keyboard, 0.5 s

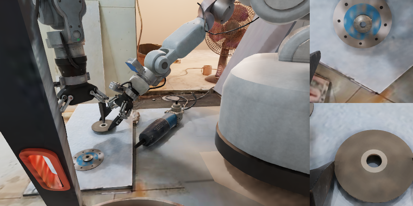R -176 305 615, -63 67 -40, -57 -5 82, 80. L -180 241 454, 7 100 -1, 73 -4 69, 101. Camera 379, 0 34 94, 100 0 0

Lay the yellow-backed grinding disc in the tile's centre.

R> f4 x7
